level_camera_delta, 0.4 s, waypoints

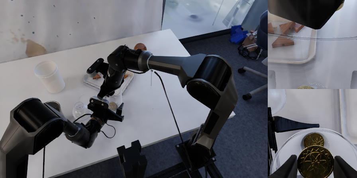R -95 572 413, -24 96 15, 53 0 85, 38. L -93 665 411, 36 34 87, 92 0 -39, 82. Camera 718, 0 81 59, 100 0 0

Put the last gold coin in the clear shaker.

R500505503501501502489 L500500500499500500491
